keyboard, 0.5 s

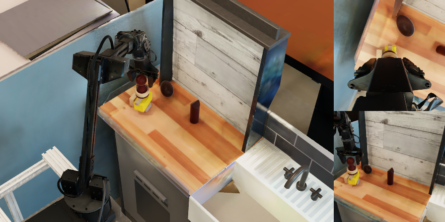R -67 979 1004, 4 99 12, 91 1 -41, 49. Camera 1088, 0 74 67, 100 0 0

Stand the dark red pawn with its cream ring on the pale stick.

> a2 r33 s5 z7
